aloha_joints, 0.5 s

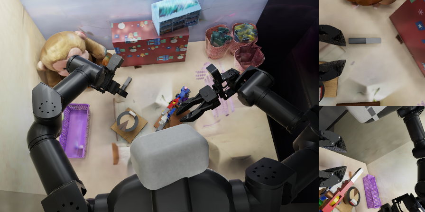R joints -49 -57 63 -97 -57 20 76, 330 -84 266, -39 88 -27, 86 25 -45, 35. L joints -87 29 -110 -62 92 51 -11, 543 165 80, 12 -26 -96, -62 -77 13, 33. Camera 6 15 1266, 35 -2 -93, -10 -99 -2
[-1.514, 0.506, -1.919, -1.081, 1.605, 0.897, -0.191, 0.36, -0.855, -0.997, 1.101, -1.694, -1.002, 0.342, 1.322, 0.38]

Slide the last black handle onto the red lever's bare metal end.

[-1.433, 0.469, -1.850, -1.008, 1.558, 0.876, -0.046, 0.37, -0.966, -0.915, 1.125, -1.660, -0.834, 0.314, 1.420, 0.37]
